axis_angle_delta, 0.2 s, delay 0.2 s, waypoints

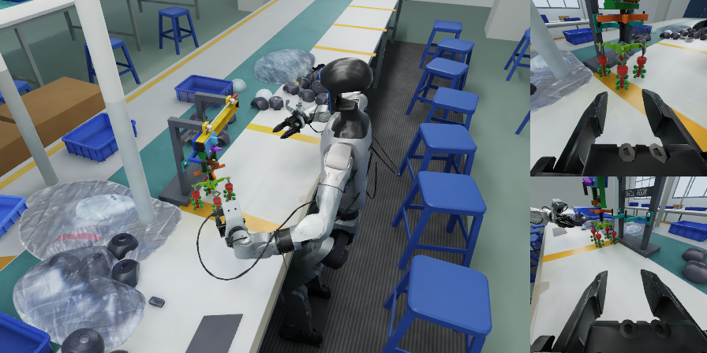R 254 -209 129, 60 78 -19, 79 -61 -1, 44. L 301 242 101, 60 -76 -24, -78 -62 -1, 44. Camera -34 966 893, 22 -75 -63, -96 -28 0

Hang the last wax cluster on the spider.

done
